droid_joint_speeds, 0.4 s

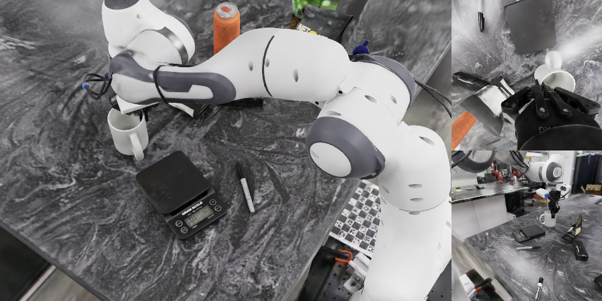R joints -8 17 5 -95 -1 113 33, 645 -48 104, 1 0 -100, 61 79 0, 7. Camera 60 600 1186, 28 -50 -82, -87 -50 0

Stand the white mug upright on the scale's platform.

[0.04, -0.44, 0.00, -0.47, 0.04, 0.03, 0.03, 1.00]
